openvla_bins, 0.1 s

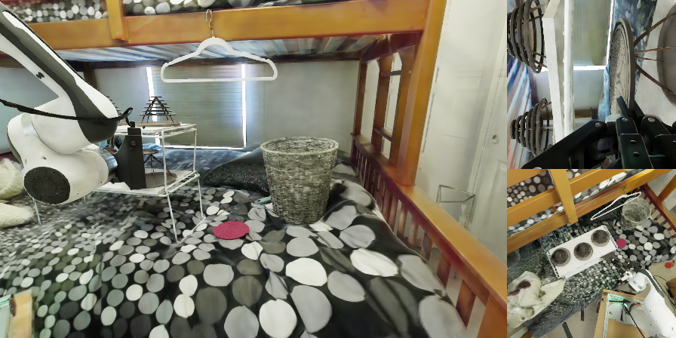R -369 -41 780, -7 -21 98, 0 98 21, 5. Camera 587, -2 -95 -31

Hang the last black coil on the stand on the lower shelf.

128 128 128 128 129 128 0
